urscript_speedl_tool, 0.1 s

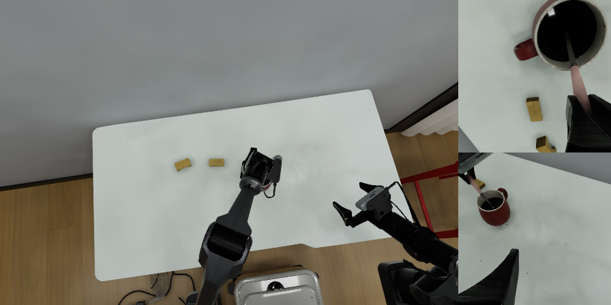R 373 907 131, -45 65 61, 83 5 56, 99. L 80 1018 222, -5 100 9, -16 8 -98, 12. Camera 1159, 2 96 28, 100 -2 0

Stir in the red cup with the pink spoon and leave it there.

speedl(in_tool([0.000, 0.000, 0.000, 0.00, 0.00, 0.00]), a=5) # right
rq_move(0) # right
speedl(in_tool([-0.012, -0.010, 0.020, -0.03, 0.17, 0.02]), a=5) # left
rq_move(255) # left
